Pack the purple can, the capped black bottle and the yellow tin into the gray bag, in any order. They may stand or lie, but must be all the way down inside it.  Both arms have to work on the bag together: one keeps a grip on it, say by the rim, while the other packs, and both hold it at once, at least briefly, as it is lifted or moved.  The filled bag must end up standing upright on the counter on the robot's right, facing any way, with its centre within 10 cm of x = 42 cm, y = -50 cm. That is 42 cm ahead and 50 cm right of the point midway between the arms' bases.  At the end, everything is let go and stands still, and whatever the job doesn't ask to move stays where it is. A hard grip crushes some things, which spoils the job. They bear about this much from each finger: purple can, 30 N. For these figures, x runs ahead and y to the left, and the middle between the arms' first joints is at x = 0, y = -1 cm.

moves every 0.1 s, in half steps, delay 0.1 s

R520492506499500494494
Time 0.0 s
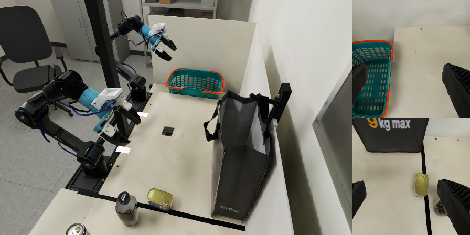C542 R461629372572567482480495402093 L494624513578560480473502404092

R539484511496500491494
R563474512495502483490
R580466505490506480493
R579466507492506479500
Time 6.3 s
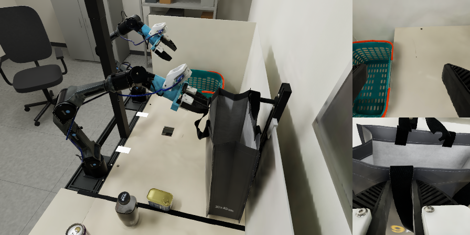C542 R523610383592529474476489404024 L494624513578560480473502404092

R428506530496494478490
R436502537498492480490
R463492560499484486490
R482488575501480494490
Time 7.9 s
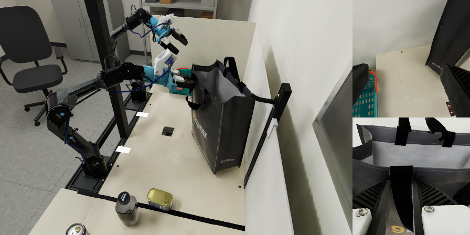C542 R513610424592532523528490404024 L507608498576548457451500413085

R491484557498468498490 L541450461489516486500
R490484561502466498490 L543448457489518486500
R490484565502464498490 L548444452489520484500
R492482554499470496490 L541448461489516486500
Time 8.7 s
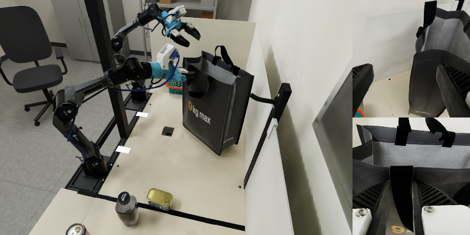C542 R512611442578535552559489420024 L520594485572534440436500423077

R493498528500484500490 L524468475492510491500
R494500520502488498490 L522470475492508491500
R495500517502490498490 L522472477492508491500
R497502517502490498490 L520476480493508493500
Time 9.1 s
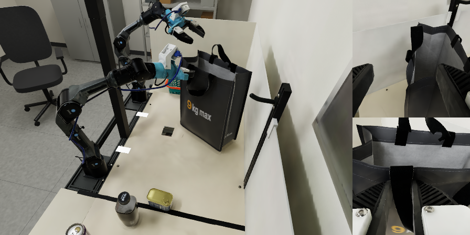C542 R511612445574536558565488425024 L523590482571529436433500426077

R497504515502492500490 L517478482493506493500
R498506513502494500490 L515478485493506493500
R496508513502494500490 L515480485493504493500
R498512513500494502490 L515478485495504493500
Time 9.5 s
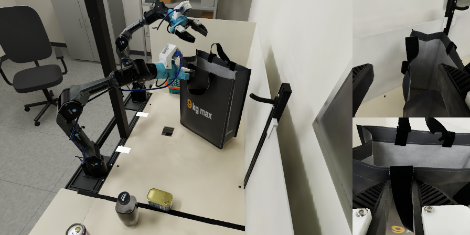C542 R511612447572535560567488426024 L525588480569526433430500428077

R498512511500494502490 L516480487495504495500
R498512509 L510484490495504497500
R497510507 L506490491
R495510507 L505492493
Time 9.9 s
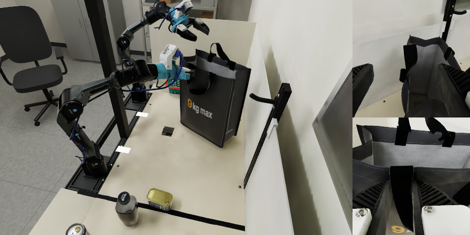C542 R512612447571534561568488427024 L527586479569524432430500429077

R497510507 L505494495
R497510507 L503494495
R495510507 L503496495
R495510507 L503496495
R497510507 L503496495
R497510507 L503496495
R495510507 L503496495
R497510507 L503496495
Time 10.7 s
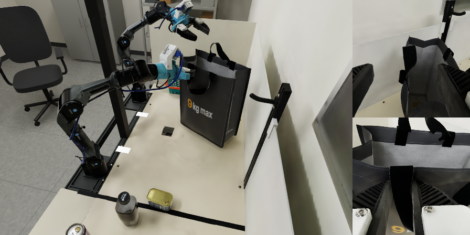C542 R512612447571534561568488427024 L527586479569524431429500429077

R495510507 L504496497
R495510507 L502496498
R497510507
R497510507
R497510507
R495510507
R495510507
R497508505
R497508505
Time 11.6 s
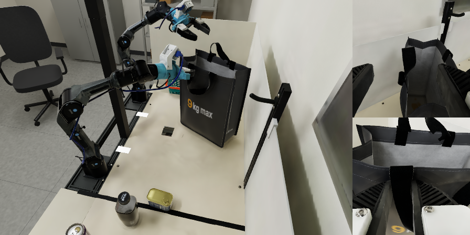C542 R512612447571534561568489427024 L527585479569523431429500430077

R497510505
R495508505
R495508505
R497508505
R497508505
R497508505 L518510478498500500500
R497508505 L536518456496502503500
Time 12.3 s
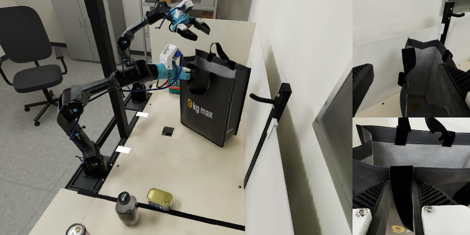C542 R512612448571534561568489427024 L527585477568522430429500430077

R497508505 L539520460
R496508503 L549528460497500507500
R496508503 L552524455495500507500
R497508505 L543516459495500505500
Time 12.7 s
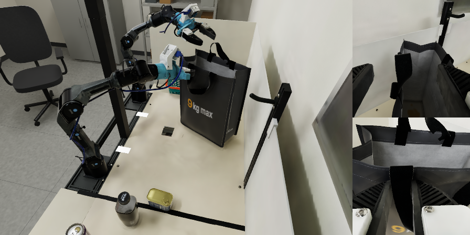C542 R512612448571534561568489428024 L535589469566522428427496432077

R496508503 L535512471
R496508503 L518506488498498500460
R496508503 L508500498500498500460
R496508503 L500498502502498500460
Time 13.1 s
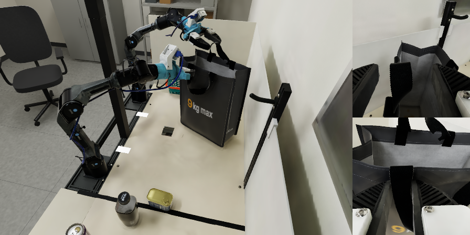C542 R512612448571534561568489428024 L539591465566522428427494432044

R496508503 L500500502502500500460
R496508503 L500502502502500500468
R496508503 L500504502502500502474
R496506503 L500504502500500502475
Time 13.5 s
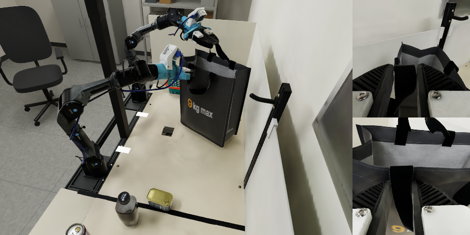C542 R512612448571534561568489428024 L539590465566522428427494432026

R496506503 L498504502500500502475
R507496525502496498490 L507488523502498500490
R519488545505494495490 L515474546504496497490
R531488565508492490490 L521470565506494497490
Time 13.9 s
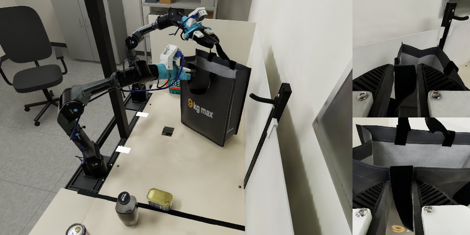C542 R513613450571534562568489428024 L541589467566522428427494431026

R538488578512492487490 L523472577505494495490
R532480571513494485490 L522482569507494495490
R533492565513494485490 L523500565507496495490
R535510564511494486490 L522510563507494495490
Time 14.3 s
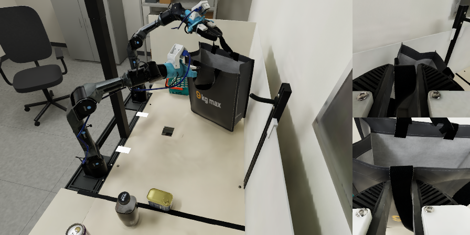C542 R519614461569527567571491430024 L545587478569523431430497429026

R531516555509494486490 L519512555505496495490
R519514535504496489532 L511508535503498495490
R507508515498498492532 L501500516
R501506506497500496526 L497498507
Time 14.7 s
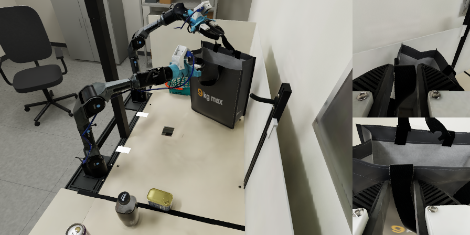C542 R523618468569521569572489432048 L548589485571523433432500427026

R498496502500502498507 L497498505
R498486502 L495498505
R498486500 L494498503
R498486500 L496498503
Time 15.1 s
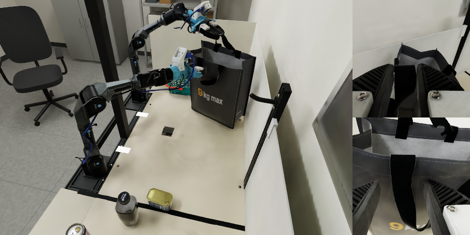C542 R523619468569521569572488432054 L548589485571523433431500427025

R481480477 L494498501
R464472454502502502500 L494498501
R459468449 L494498501
R455464435500504502500 L496498501
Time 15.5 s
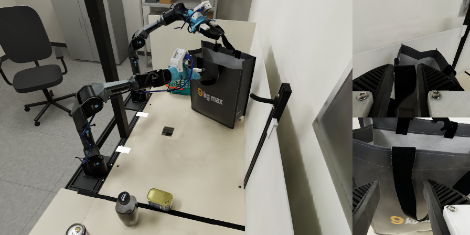C542 R520618464569523569572489431054 L548589485571523433431500427025

R453470428499506504500 L494498503
R450480420498506509500 L494498501
R463484444497504507500 L496498501
R466492441495508507511 L487498486
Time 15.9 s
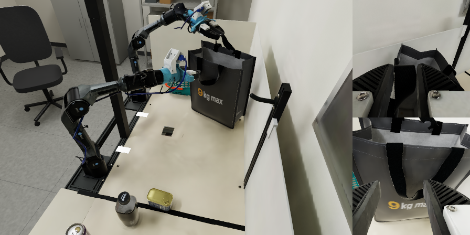C542 R514616453570527566570490429054 L548589485571523433431500427025

R469500433494512509511 L476496470
R465504417492514510506 L470496459502500502490
R474498438493510507500 L475496468
R476500438493512507507 L470496461
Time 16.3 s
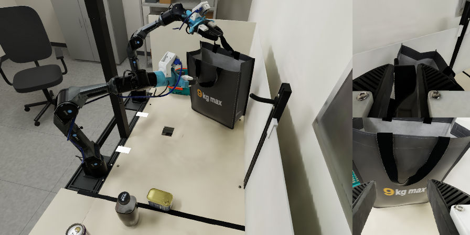C542 R510618442572534560566490426065 L545588479570523432431500428025

R474506432491516508507 L466498452503500504490
R471512416490520510500 L457496439503502504490
R478506437493514507500 L468498459
R478506437493516505507 L468502461503500504490
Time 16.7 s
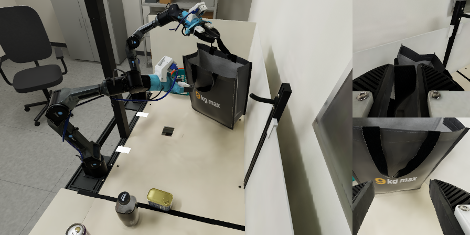C542 R507621431575541552561489421071 L540587470568525431429500430025

R474510432491518508507 L463502454503500504490
R472514418489522508500 L454504444505502505490
R479506437493516505500 L466504462
R478508437493516505506 L464508464503500504490
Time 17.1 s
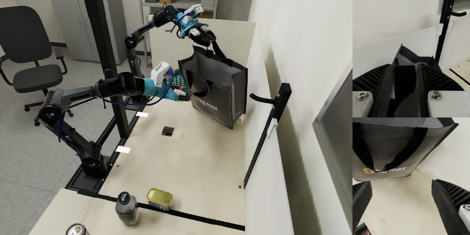C542 R504624421577547543554487417077 L534588461566527430427500432025

R472512432491518508506 L460510461503502504490
R468516419489522508500 L452512450503504504490
R476508438493518505500 L465510468
R474510438493518505505 L464512470504502501490
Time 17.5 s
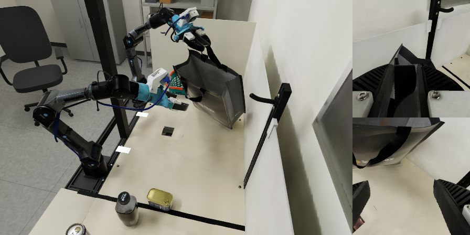C542 R501628410578553533547484413082 L527590453563529428425499434025

R470512432491520506505 L459516465504502501490
R464516419489524508500 L449520457504504501490
R472510440493518505500 L464514472
R470510441493518505505 L463516477502502502490
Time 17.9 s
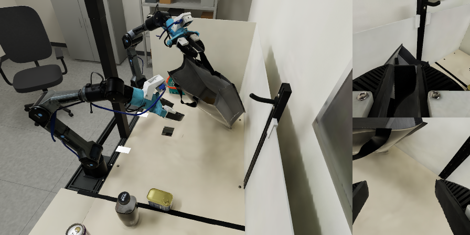C542 R497632400578559522540481410087 L520593445560532426422499437025

R465512436493520505505 L456520474502504502490
R458518423489524508500 L446526466502506502490
R468510443491518506500 L461518477
R465512444493518505500 L462520483502504500490
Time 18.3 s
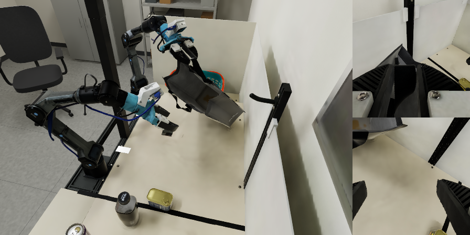C542 R492635390576563512532479408091 L512598439556535424420499440025

R459514439491522508500 L456524484502504500490
R451520428490524510500 L445532478504506499490
R463512446493518505500 L460520485
R461512445493518505500 L463520487502502500490
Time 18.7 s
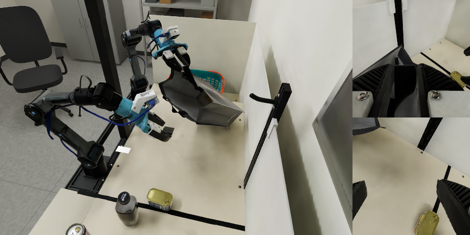C542 R486639380573568501523476406091 L504604434552537423417499444025

R454514444491520508500 L458526486500502500490
R447520435490522510500 L448534482500504500490
R458512451491518508500 L463522489
R455514450491518508500 L466520492500502498490
